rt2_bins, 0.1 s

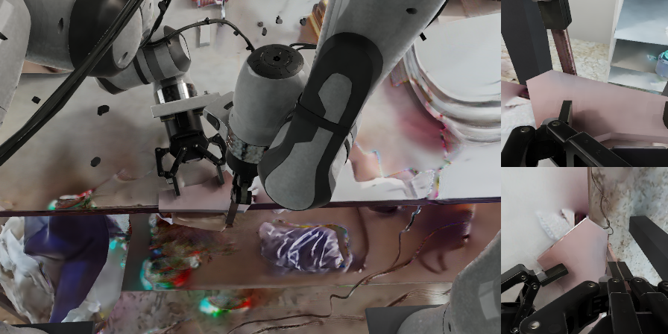R 313 -18 84, 0 14 -99, -100 6 1, 5. L 358 56 20, -88 -23 -43, -25 97 0, 88. Camera -108 0 833, 54 -5 -84, -5 -100 3

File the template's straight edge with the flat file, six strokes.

0 129 137 128 128 128 128 255 128 128 128 128 128 128 0
